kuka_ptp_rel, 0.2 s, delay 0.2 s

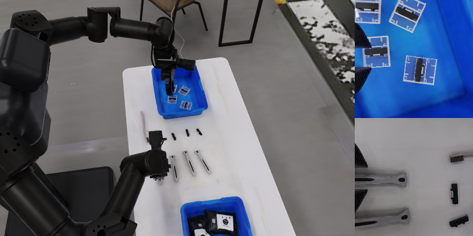R joints -50 -41 75 -109 -15 55 43, 384 -66 47, 2 37 -93, 100 -4 0, 29. L joints -63 43 -59 -68 73 82 5, 493 330 71, 7 -5 -100, -31 -95 2, 25. Camera 377 -625 1163, 9 59 -81, 99 -16 0

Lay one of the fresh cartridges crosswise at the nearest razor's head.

R: GRIP(29.6)
L: PTP_REL {A1 -1.26, A2 -0.35, A3 -2.47, A4 1.36, A5 1.40, A6 -0.90, A7 -0.46}
L: GRIP(25.1)
